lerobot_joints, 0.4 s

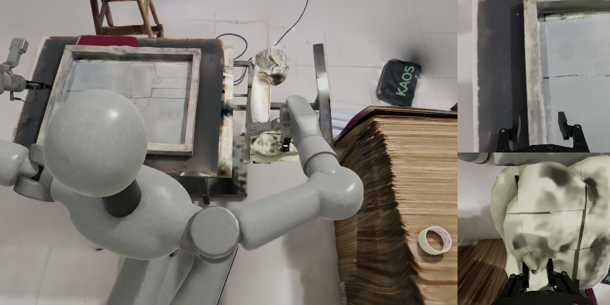R joints 90 47 -119 -77 12 8 59, 468 -291 36, 3 1 -100, 94 35 3, 23. L joints -16 114 55 -96 -114 25 -1, 322 611 145, 45 15 -88, 31 -95 0, 53. Camera -110 -293 1227, 37 14 -92, 36 -93 0
{"right_j1.pos": 90.2, "right_j2.pos": 46.5, "right_j3.pos": -119.2, "right_j4.pos": -77.2, "right_j5.pos": 12.1, "right_j6.pos": 7.5, "right_j7.pos": 59.1, "right_grip.pos": 32, "left_j1.pos": -16.3, "left_j2.pos": 114.2, "left_j3.pos": 55.3, "left_j4.pos": -96.0, "left_j5.pos": -114.4, "left_j6.pos": 24.5, "left_j7.pos": -0.6, "left_grip.pos": 75}

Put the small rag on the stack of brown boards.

{"right_j1.pos": 92.3, "right_j2.pos": 51.2, "right_j3.pos": -119.9, "right_j4.pos": -83.8, "right_j5.pos": 10.9, "right_j6.pos": 9.5, "right_j7.pos": 59.4, "right_grip.pos": 0, "left_j1.pos": -16.3, "left_j2.pos": 114.2, "left_j3.pos": 55.3, "left_j4.pos": -96.0, "left_j5.pos": -114.4, "left_j6.pos": 24.5, "left_j7.pos": -0.6, "left_grip.pos": 75}
